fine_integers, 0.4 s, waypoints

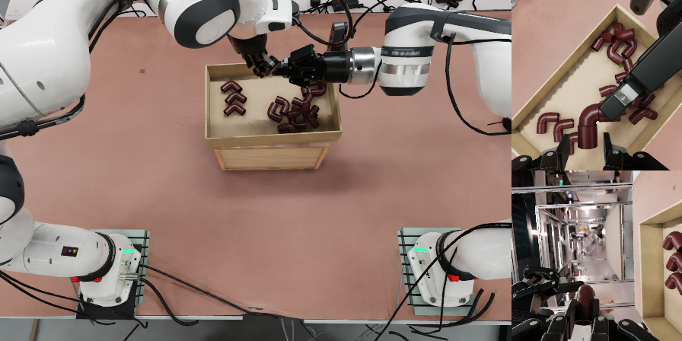R 429 -8 401, 2 100 -3, -6 -3 -100, 22. L 422 43 414, 12 -11 -99, -71 -71 -1, 40. Camera -55 34 1047, 32 2 -95, -1 -100 -2
42884,-761,40120,-16013,674,342,2173,42156,4277,41450,28430,-11786,2430,4037

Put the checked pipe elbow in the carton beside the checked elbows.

42792,-775,40228,-15366,5046,4720,33,41474,4830,46344,28360,-11724,2489,4031
